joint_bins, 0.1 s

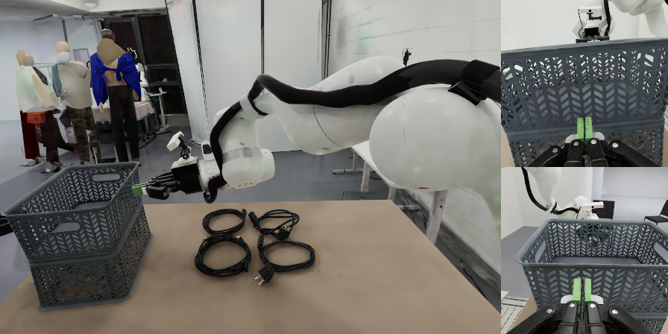R joints 23 25 20 -97 96 128 -121, 488 224 257, -12 98 -14, 99 12 0, 0. L joints 36 28 9 -106 -66 62 142, 496 531 171, 13 -99 0, -99 -13 0, 0. Camera -151 -78 554, 93 2 -36, 1 -100 -3

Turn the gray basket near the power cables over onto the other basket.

126 137 129 133 132 123 121 0 128 128 128 127 128 128 128 0
